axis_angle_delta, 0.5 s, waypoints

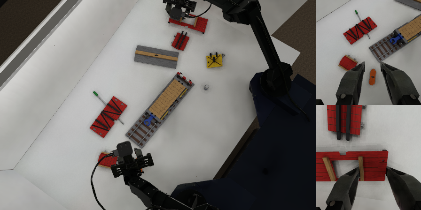R 534 -375 22, 1 18 -98, 94 34 8, 57. L 298 273 161, 47 -33 -82, -58 -81 0, 36. Camera 177 251 1280, 13 -17 -98, -80 -60 0

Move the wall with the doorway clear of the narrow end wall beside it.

right position: 0.0 0.0 -0.1; rotation: -0.37 0.62 0.69 0.1; gripper: 6.9
left position: 0.0 0.0 0.0; rotation: -0.19 0.98 -0.05 0.1; gripper: 3.6
